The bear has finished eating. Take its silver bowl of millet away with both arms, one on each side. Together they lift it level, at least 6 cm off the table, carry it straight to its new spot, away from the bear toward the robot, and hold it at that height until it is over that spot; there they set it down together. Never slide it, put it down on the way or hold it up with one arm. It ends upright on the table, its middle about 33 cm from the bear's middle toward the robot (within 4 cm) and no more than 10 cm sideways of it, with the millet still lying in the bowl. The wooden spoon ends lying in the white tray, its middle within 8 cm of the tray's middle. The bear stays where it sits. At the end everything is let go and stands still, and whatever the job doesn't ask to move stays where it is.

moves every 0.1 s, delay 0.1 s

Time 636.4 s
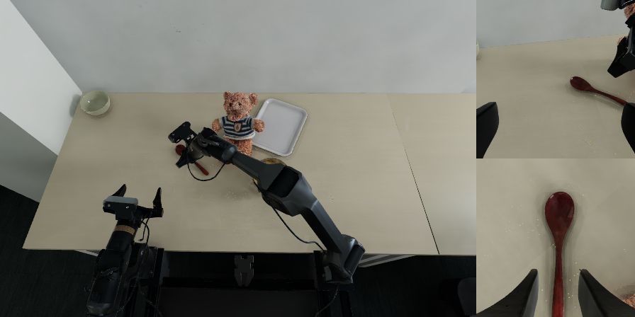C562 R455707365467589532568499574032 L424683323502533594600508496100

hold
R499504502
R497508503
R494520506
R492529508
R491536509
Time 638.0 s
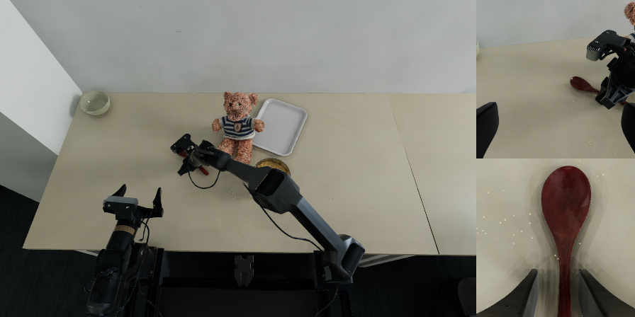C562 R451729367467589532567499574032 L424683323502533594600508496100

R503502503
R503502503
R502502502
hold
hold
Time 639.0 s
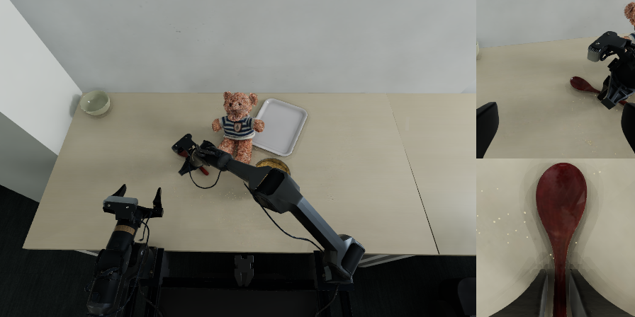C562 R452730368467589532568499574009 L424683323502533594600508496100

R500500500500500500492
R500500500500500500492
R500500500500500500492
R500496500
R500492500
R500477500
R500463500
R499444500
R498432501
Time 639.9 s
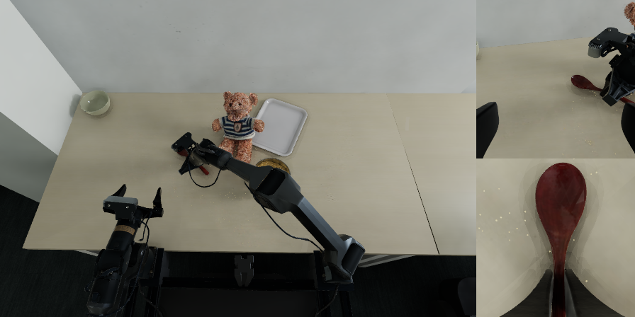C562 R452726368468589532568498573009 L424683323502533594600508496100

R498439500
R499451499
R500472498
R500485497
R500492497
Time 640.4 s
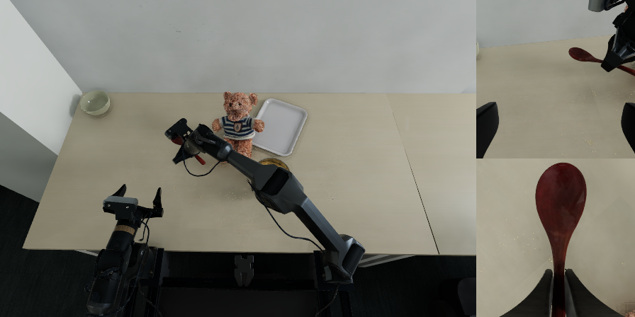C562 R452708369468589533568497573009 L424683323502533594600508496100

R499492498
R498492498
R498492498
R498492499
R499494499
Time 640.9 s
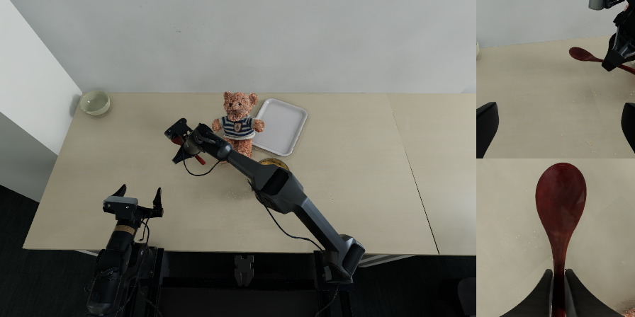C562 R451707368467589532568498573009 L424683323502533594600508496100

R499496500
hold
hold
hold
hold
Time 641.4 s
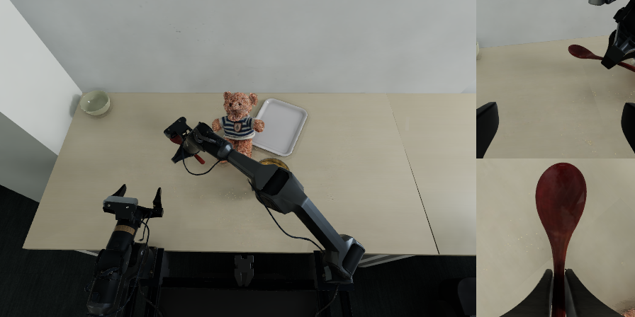C562 R451706368467589532568498573009 L424683323502533594600508496100

hold
R506498499500502500492
R511495497499503499492
R525487494499507499492
R535481493499510499492
R548475493500514499492
R555471495500516499492
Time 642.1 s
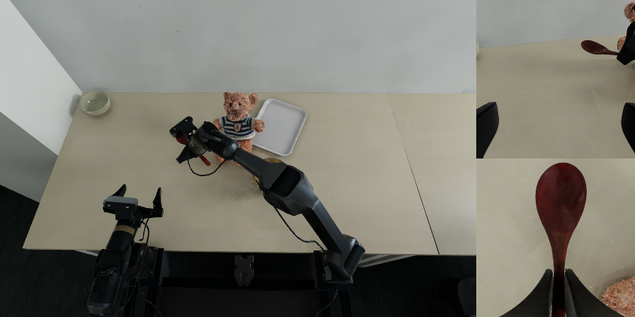C562 R461700365471590532574499567009 L424683323502533594600508496100

R560473498501518499492
R562476500502518500492
R564483505502520501492
R565487509503521501492
R565494516503522501492
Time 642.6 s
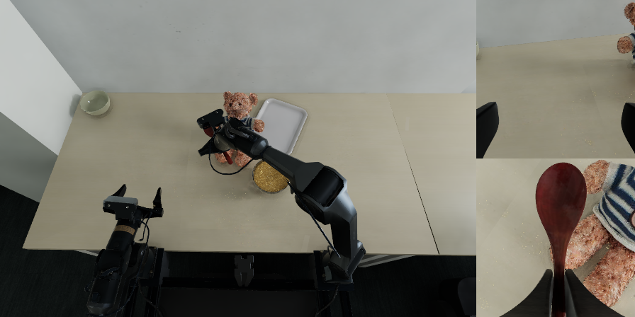C562 R486689364481590540589499546009 L424683323502533594600508496100

R565498520503523501492
R563504525503523501492
R562508528503524501492
R558513533502523501492
R555517535502522500492
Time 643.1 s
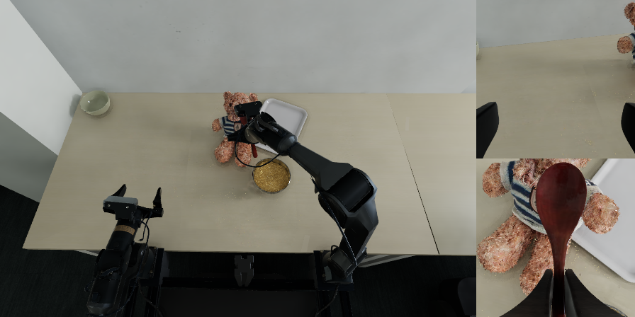C562 R512688374494588547599499514009 L424683323502533594600508496100

R549523539501520500492
R545532542500519499492
R538540545499516498492
R532541548499514498492
R525543550499510498492
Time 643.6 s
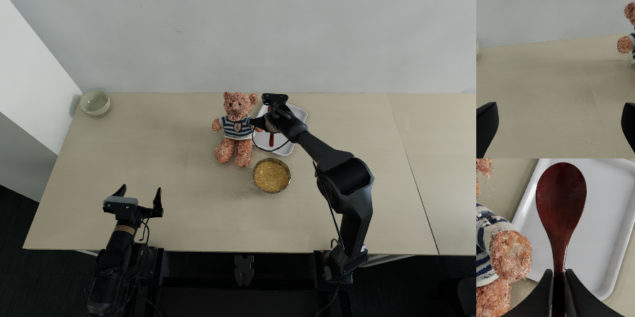C562 R529699390507588546599499487009 L424683323502533594600508496100

R521545551500509498492
R516547544500506498492
R513548538500505499492
R508545525500503499492
R505542516
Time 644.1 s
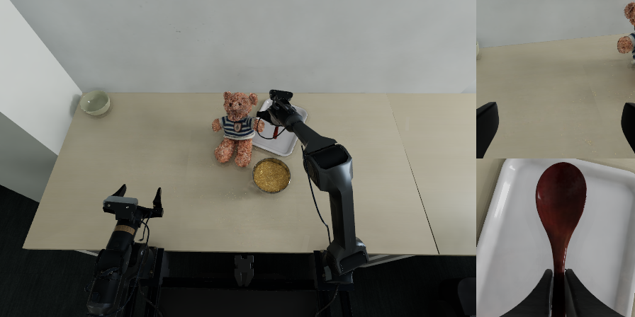C562 R536715406512589544598498478009 L424683323502533594600508496100

R502534508
R501527505
R501518503
R501514501
R502512499
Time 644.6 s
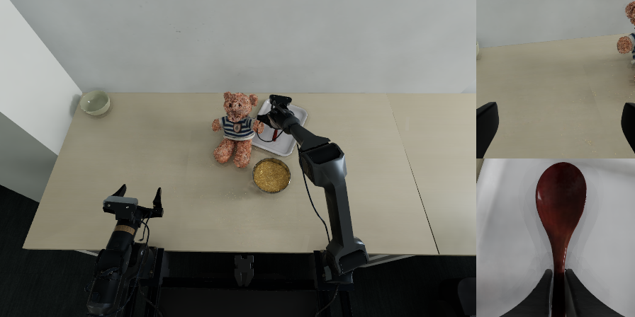C562 R536724409512588545597498477009 L424683323502533594600508496100

R502511499
R502511498
R502511498
R502510498
R502510498
R502509498
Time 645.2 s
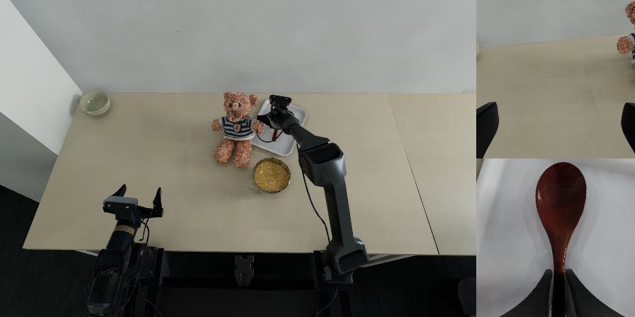C562 R536725409512588546597498477009 L424683323502533594600508496100

R501506498
R500503499
hold
hold
hold
R500500500501500500522
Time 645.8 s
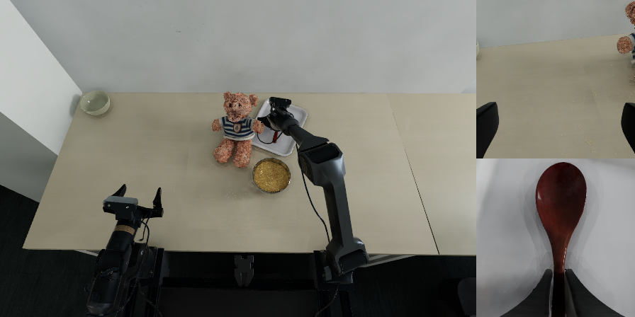C562 R537727409513588545597497477009 L424683323502533594600508496100

R500500500501500500522
R500499500500500500516
R499498500
R499498500
R499498500
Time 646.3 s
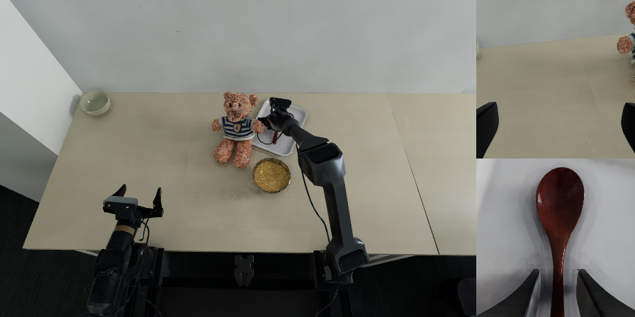C562 R537727409513588545597497477029 L424683323502533594600508496100

hold
R499495500 L503501501497501499500
R499492500 L505501502495502499500
R499483500 L512502504488505498500
R499473499 L519501506483507497500
R500464494498498501500 L529501509477510495492
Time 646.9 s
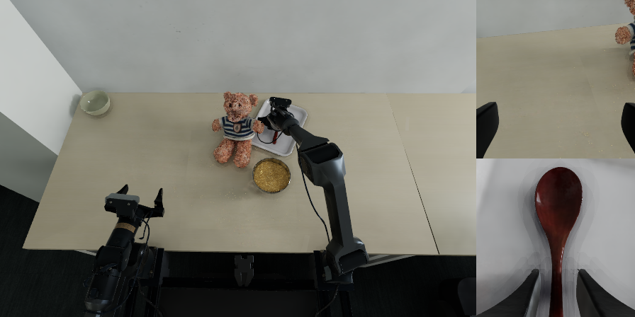C562 R537726408514589544597496477029 L426685324504542591600506493100

R501460489497497502500 L535503510473511495492
R503464477492494504500 L541504511471510495490
R506470468489493506500 L544506512470508495493
R510481456485490508500 L547507515470505496490
R511488449482489509500 L551508516470505497493
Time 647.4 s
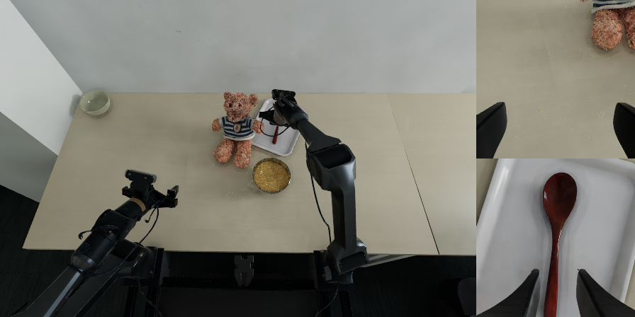C562 R537712401506593537599500484029 L440686328519572567597495477085

R511492444482488511505 L558509517471503495488
R509493442483488514505 L562509517471501495491
R508493442485488516500 L564510517473499495488
R508492443486489517500 L566511517474497495492
R508492443488492516500 L566510517476495495488
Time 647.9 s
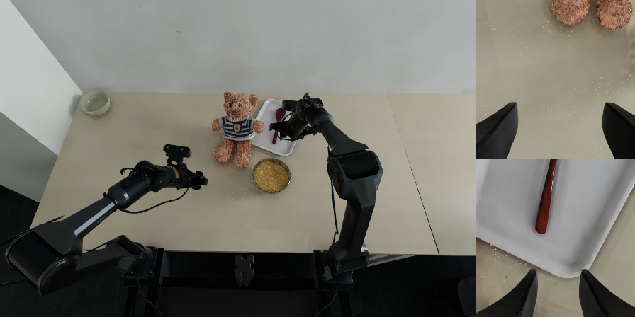C562 R542707377483598512598518499034 L466691338525592529596481480064

R508492443489494515500 L567510517477494495491
R507492444491496512500 L566509517479494495487
R507492445493498510505 L566509516480493495491
R507493450494500506505 L561509514482493495490
R507494456496501504500 L556508512484494495494
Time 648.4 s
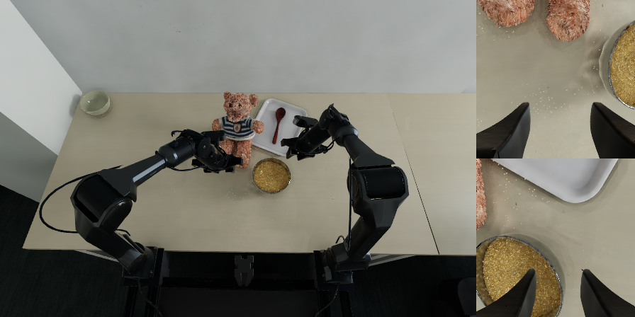C562 R545703355467594500594533501038 L492696347529596506596472495045

R505496467497501502500 L541506507488496496494
R504497476 L530504503491497497500
R502498486 L517501499494498498500
R501499492 L510500497496499499500
R500500495 L506499496
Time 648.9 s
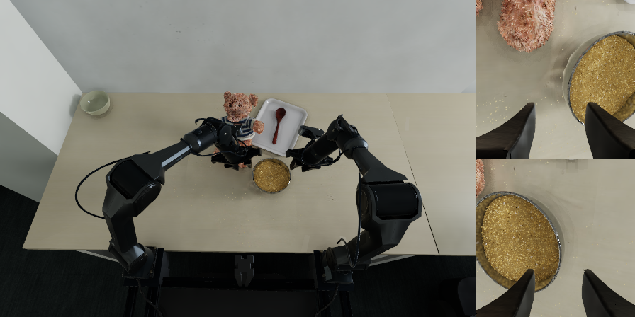C562 R546701347466594499594534500038 L502698350532595498595468502040

R500500496 L504499496
R500500496 L504499497
R500500497 L504500497
R500500498 L504499497
L503500498
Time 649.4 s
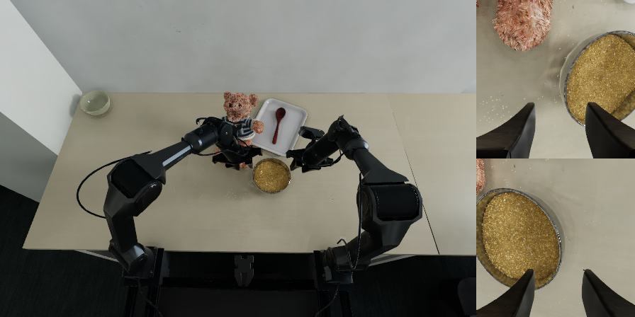C562 R546701346466594499594534500038 L503698350532595497595468503040

hold
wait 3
R499503499 L501503499
R498505499 L503506499
R496512500 L507514497
R494518501 L510521495
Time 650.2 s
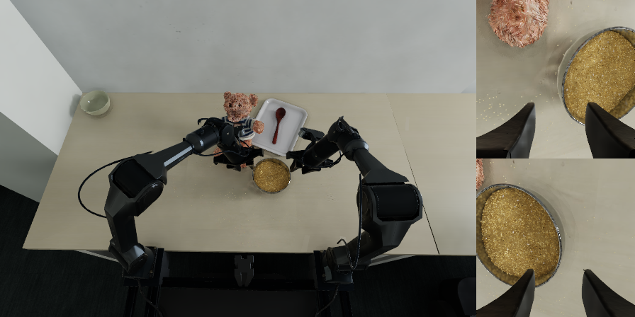C562 R546702345465594497594535499038 L505699349532595495595468502040

R492525502 L513527496
R490530502 L514530497
R490529502 L512528500
R491527503 L510525501
R492521503 L507519502
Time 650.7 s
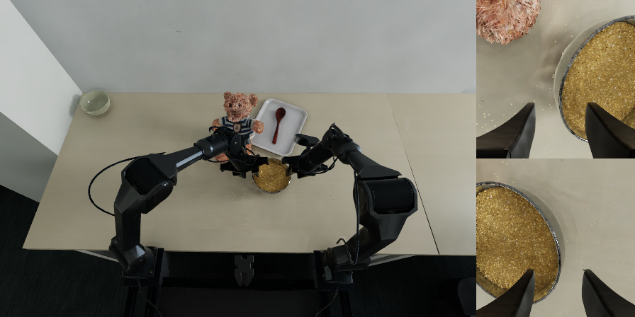C562 R543710344465594498594535499038 L509709347531595494595469503040

R494517502 L505515502
R496512502 L503509502
R497510502 L502506502
R498507501 L501504501
R498506501 L500503501
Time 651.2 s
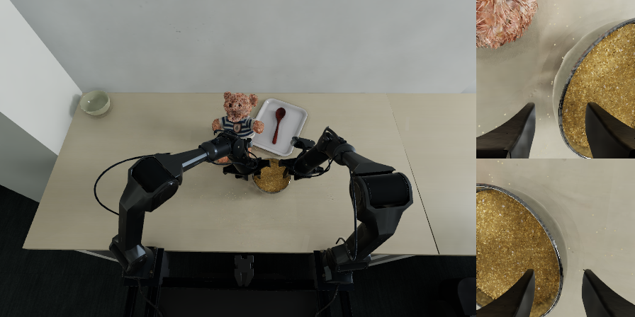C562 R542714345465594498594535499038 L511713347532595494595469503040

R498506501 L500502501
R499505501 L499502502
R499504501 L500502502
R499502500
hold
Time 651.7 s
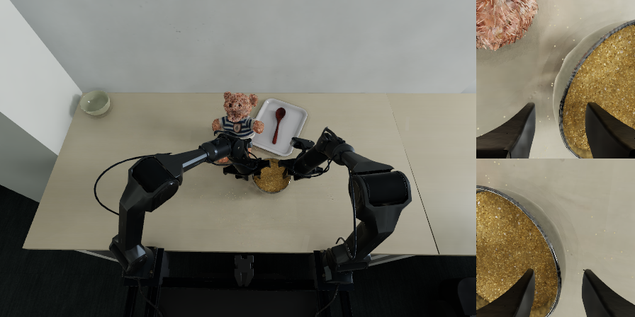C562 R542715345465594498594535499038 L511714347532595495595468504040

hold
hold
hold
hold
R500500500499501500461 L500500500500500500460
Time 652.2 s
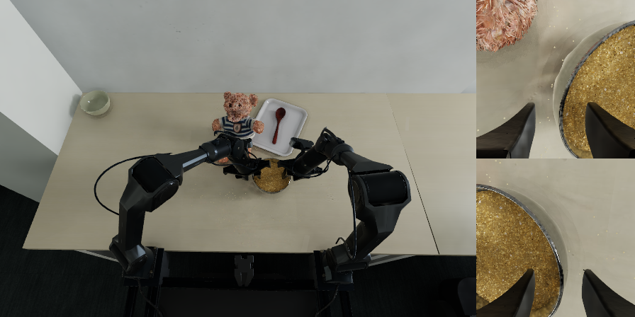C562 R541715345465594498594535500038 L511714347532595496595468503040

R500500500499501500461 L500500500500500500460
R500500501500501500476 L500500500500500500475
R500499501500500500492 L501499500501500499493
R500499500500499500492 L501499500501500499493
R500499500500499500492 L501499500500500499493
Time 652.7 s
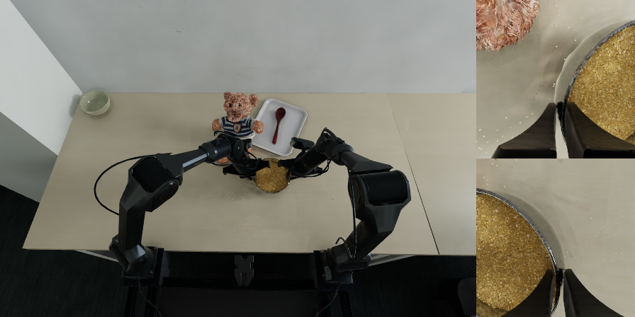C562 R542716345466594498594534498008 L511714347532595495595469503007

R500498500 L501497501
R500496500 L501496501
R500488500 L501488500
R500481500 L501480501
R499468500 L501467501
R499456501 L500455502
R498450502 L500449503
R498450502 L500448503
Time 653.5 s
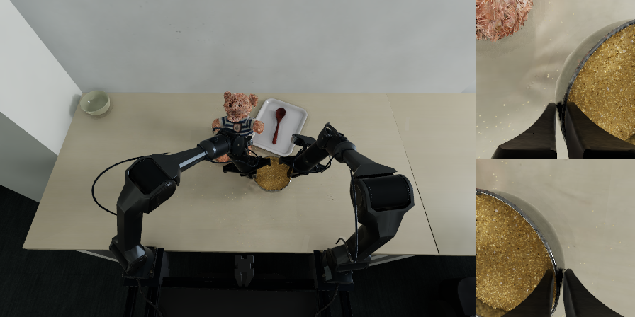C562 R542709345467594496594533498008 L511707346531595494595469503007

R498459501 L500457503
R498468500 L500466503
R498478501 L500476503
R498485501 L500483503
R498488501 L500486503
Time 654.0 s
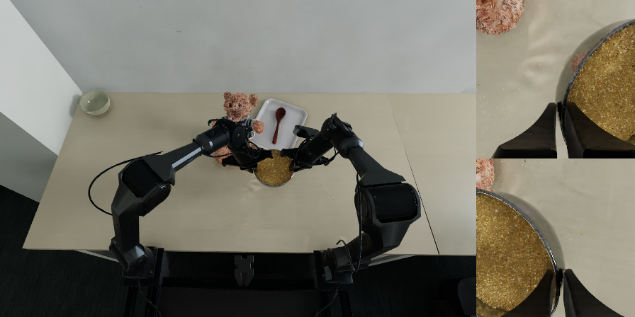C562 R542698345467594496594533498008 L511697347531595493595469504007

R498489502503500502492 L500487504
R498489501503500501493 L500487504
R498489501503500501493 L500487504
R498490502 L500489503
R499494501 L500492503
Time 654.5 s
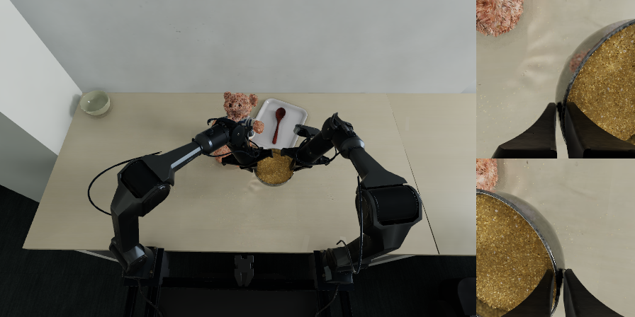C562 R542696345466594498594534498008 L511695347531595494595469503007

R499497501 L501495502
L501497502
L501498501
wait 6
R497500497 L498499497
R494500493 L495500494
R486501484 L487501485
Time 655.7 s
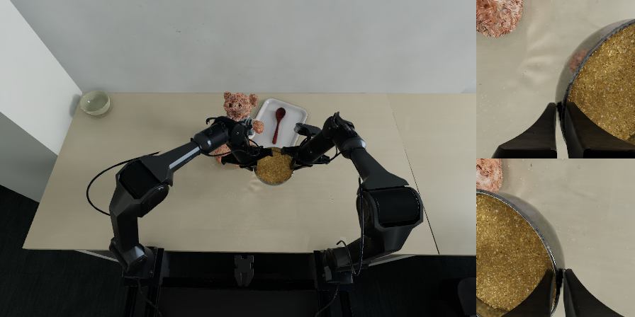C562 R541695345466594498594534498008 L510694347531595495595469503007

R480502476 L480502477
R472503466 L473503467
R468503461 L468504462
R465503457 L465504459
R465503456 L465505459
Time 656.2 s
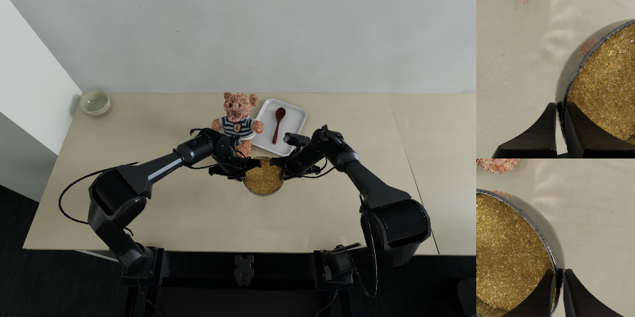C562 R529694332465594498594535499008 L498693333531595495595469504007

R465503457 L465505459
R465503457 L466505460
R468503460 L468505463
R470503463 L470505465
R476508470 L476509472
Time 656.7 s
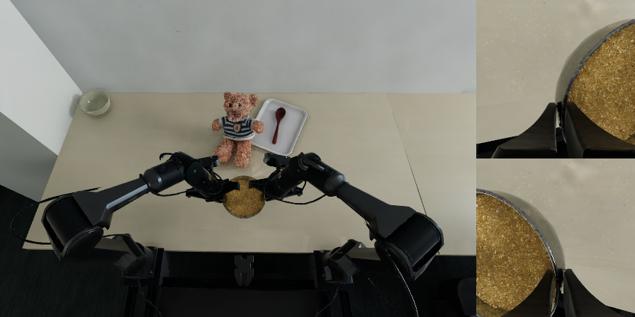C562 R514694315466594497594534499008 L483693316532595494595468504007

R481512476 L481513478
R489521486 L489521488
R494527492 L493527494
R497534498 L497534499
R499539500 L499537501
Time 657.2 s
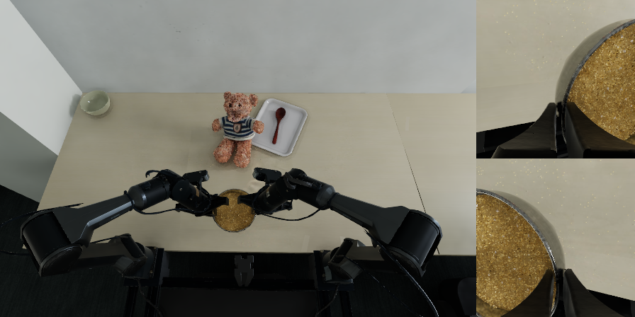C562 R509699308466594498594534499008 L478699309533594495594467504007

R500538501 L500537502
R500535502 L500534503
R501529502 L500527503
R501524502 L500523503
R501519502 L500517502
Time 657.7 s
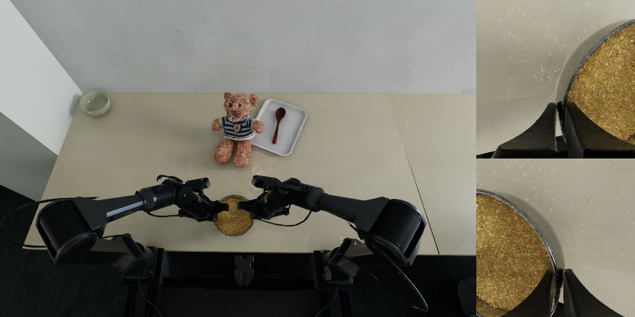C562 R509712307466594497594534499008 L478711309533594494594467504007

R501516502 L500514502
R501512502 L500511503
R501510502 L500508503
R501508502 L500506503
R501507502 L500505502
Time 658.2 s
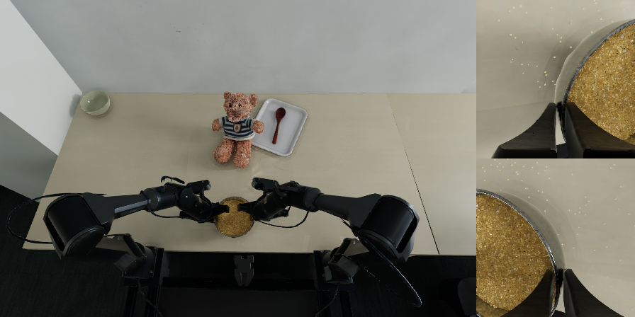C562 R509714307466594497594534499008 L478714309533594494594467504007

R501506502501501499522 L500504502502502501523
R501506502501501499522 L500504503502501501523
R501506502500502499516 L499504502501501501517
R503506502499504499500 L495507495499502503500
R504506500498503498500 L494508492497502503500
